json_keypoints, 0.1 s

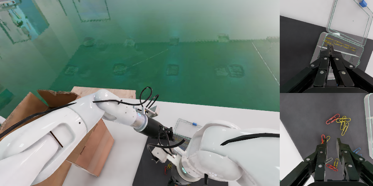R 353 -8 52, 6 11 -99, 90 -44 1, 18. L 511 15 36, 19 -54 -82, 18 -80 57, 0. Camera 225 20 713, 60 25 -76, 26 -96 -12
{"right": {"points": [345.3, -21.8, 170.8, 335.6, 0.0, 51.7, 369.5, -16.8, 51.9]}, "left": {"points": [488.5, 80.2, 134.4, 512.7, 7.3, 41.7, 509.1, 23.3, 30.3]}}

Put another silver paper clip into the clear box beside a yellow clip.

{"right": {"points": [333.6, -21.7, 166.1, 318.6, -3.6, 46.9, 355.1, -14.8, 46.7]}, "left": {"points": [486.1, 80.5, 131.4, 509.4, 8.3, 37.9, 505.8, 24.5, 26.7]}}
